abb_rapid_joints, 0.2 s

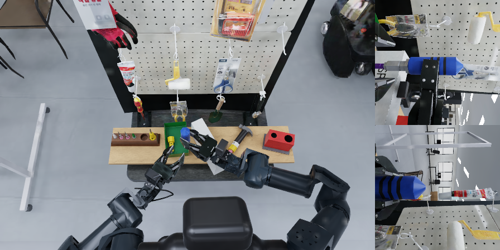R joints -48 -45 80 -118 -53 -10 -14, 433 69 380, 54 83 8, 84 -55 0, 35. L joints 19 52 -24 -133 32 -1 12, 392 106 312, 82 -57 0, -57 -83 0, 49. Camera 15 48 1322, 44 1 -90, -1 -100 -2
T_ROB_R: MoveAbsJ [-47.5,-45.5,80.1,-117.8,-52.9,-10.3,-13.9], vmax, fine, tool0;
T_ROB_R: g_MoveTo 34.6;
T_ROB_L: MoveAbsJ [19.4,51.7,-24.4,-133.4,32.5,-1.5,11.8], vmax, fine, tool0;
T_ROB_L: g_MoveTo 48.7;

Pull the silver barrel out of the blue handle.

T_ROB_R: g_MoveTo 0.0;
T_ROB_L: MoveAbsJ [15.4,48.7,-26.4,-132.0,32.0,1.5,11.4], vmax, fine, tool0;
T_ROB_L: g_MoveTo 47.8;
